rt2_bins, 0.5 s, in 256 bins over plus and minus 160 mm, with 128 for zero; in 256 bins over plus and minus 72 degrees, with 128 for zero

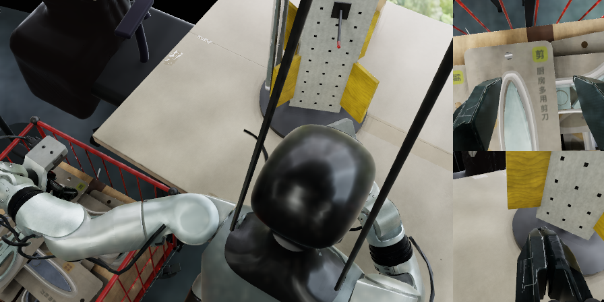R 289 72 142, 61 76 -23, 79 -60 9, 0. L -24 461 46, 47 -5 -88, -6 -100 2, 58. Camera -213 -34 870, 44 27 -86, 52 -86 0

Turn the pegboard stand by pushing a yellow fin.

0 212 53 139 135 135 139 255 101 137 125 129 147 132 70
